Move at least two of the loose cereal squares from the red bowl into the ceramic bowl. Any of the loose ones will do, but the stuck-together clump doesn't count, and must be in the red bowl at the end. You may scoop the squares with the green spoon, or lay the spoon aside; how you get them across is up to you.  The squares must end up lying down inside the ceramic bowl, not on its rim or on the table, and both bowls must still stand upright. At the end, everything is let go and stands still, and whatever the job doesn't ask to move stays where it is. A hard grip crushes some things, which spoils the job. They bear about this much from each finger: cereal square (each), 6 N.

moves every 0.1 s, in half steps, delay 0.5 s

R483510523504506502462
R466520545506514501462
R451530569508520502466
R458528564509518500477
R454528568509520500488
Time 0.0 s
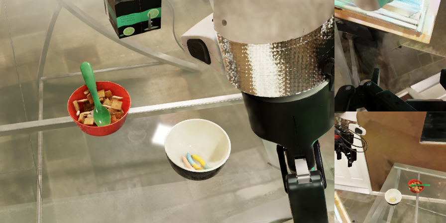C548 R534607315529594485491487401087e631518321

R448526570511522501500
R441526579511524501500
R450518566509520500500
R447518569509520500500
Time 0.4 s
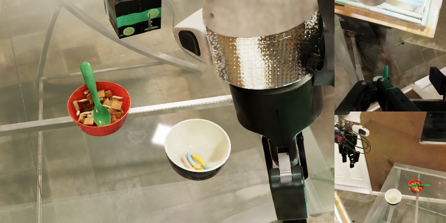C548 R530609319527595485486488402057e629517321

R442520573511522501500
R435524581511524501500
R448518567509520500500
R446520571509520500500
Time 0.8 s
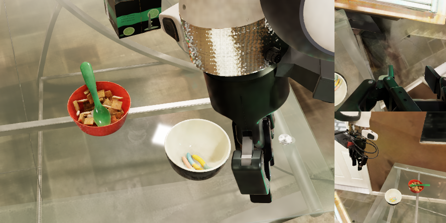C548 R525614329524596486477492403050e622514320

R442522573509522500500
R437524582511524501500
R448520570509520500500
R446522573509520500500
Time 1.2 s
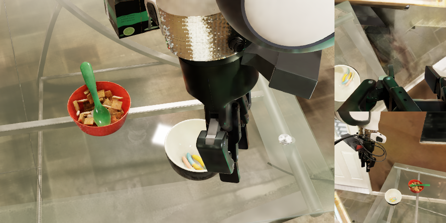C548 R518618338521597487468495405050e614512321

R443524576510522503500
R436526584510524503500
R448520570508520502500
R446522573509520500500
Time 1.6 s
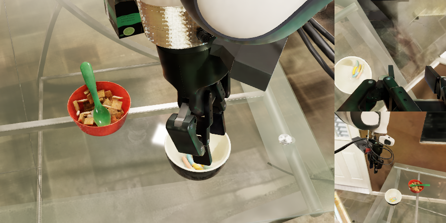C548 R511622347519598489459497409050e605510323

R443524576509522500500
R438526585510524503500
R447522572508520502500
R445524575508520502500
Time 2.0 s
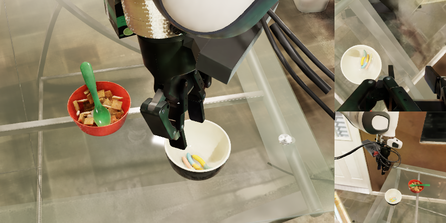C548 R505626356516598490451499413050e597510326

R444526579508522502500
R437528586510524503500
R448522574509520500500
R445524575509520500500
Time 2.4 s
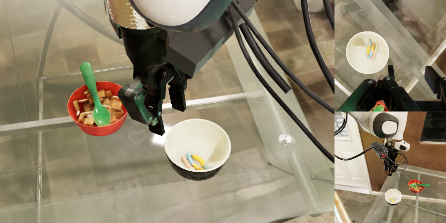C548 R498629365513599491442501418050e588510329

R442526578508522502500
R437528586507524504500
R448522574506520501500
R445526575505522503500
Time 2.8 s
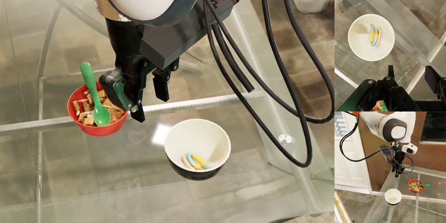C548 R491633374511599492435501424050e580511333

R440526577507524504500
R434528583506526506500
R445524568504520505500
R444526570504522505500
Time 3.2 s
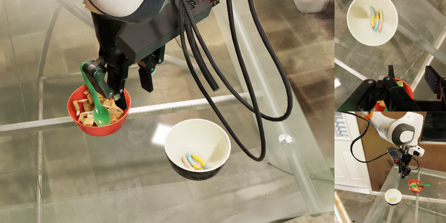C548 R485637383509599494428502431050e572514337

R438526571503524506500
R434526576503526506500
R441522566502522505500
R445522563502520505500
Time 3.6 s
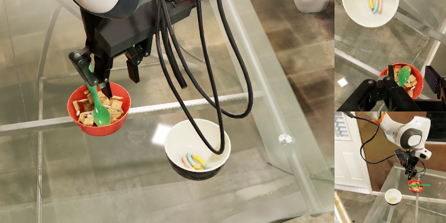C548 R479641393507600497421503438050e564517342

R452520556502518505500
R454516550502516505500
R460512544502516505500
R463510539502514505500
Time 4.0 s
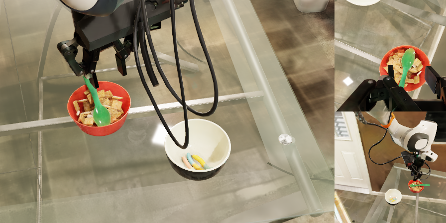C548 R472645402505600498416503446050e558522346

R468506533500512504500
R470504529500510504500
R474504527500510504500
R474504527501510503500
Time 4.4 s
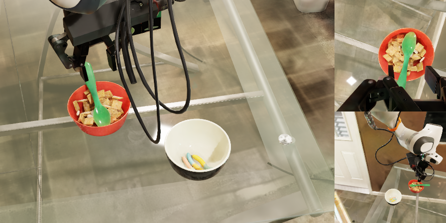C548 R467649409503600499412502452050e552526349

R475504525501510503500
R479502523501508503500
R482500517501506503500
R486498513498506504500
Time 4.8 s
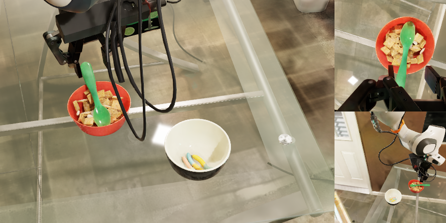C548 R465650412502600500410502456050e549529351

R487496511498506504500
R488496509
R490496510
R492496507
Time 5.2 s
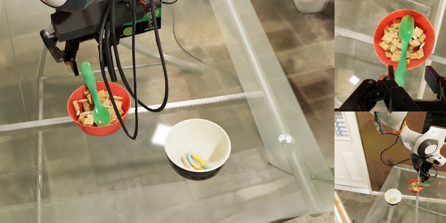C548 R463651415502600500409502458050e548530352

R495498504
hold
hold
hold
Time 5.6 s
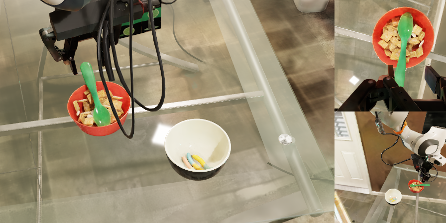C548 R462651415501600500409501459050e547531352

hold
hold
R496518520
R491538541
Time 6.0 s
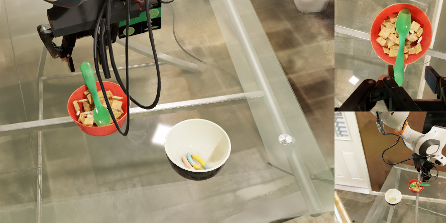C548 R461651416500600500408500460050e547531353

R489546549501502498500
R488554551
R486554542
R484548534
R484540530
R486524522
R487520516501496503500
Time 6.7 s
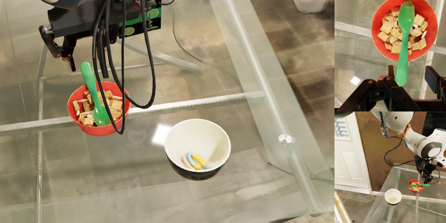C548 R461655421500600500407500462050e545534355

R490516510500494504500
R491518509500494504500
R493520508503494504500
R493522508503494504500
